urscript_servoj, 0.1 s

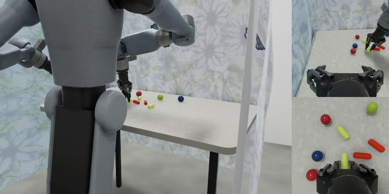R joints 12 83 -67 83 148 15 76, 479 98 16, 28 1 -96, -38 -92 -12, 27. L joints 108 -80 -73 -136 -14 35 45, 304 319 134, 78 -24 -57, -28 -96 2, 103. Camera -705 -553 350, 89 40 -23, 41 -91 0
servoj([0.2025, 1.4558, -1.1631, 1.4422, 2.5916, 0.2621, 1.3203]) # right
rq_move(189) # right
servoj([1.8880, -1.4006, -1.2695, -2.3752, -0.2501, 0.6100, 0.7833]) # left
rq_move(0) # left

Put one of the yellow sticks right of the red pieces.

servoj([0.2053, 1.4575, -1.1679, 1.4422, 2.5923, 0.2653, 1.3194]) # right
rq_move(241) # right
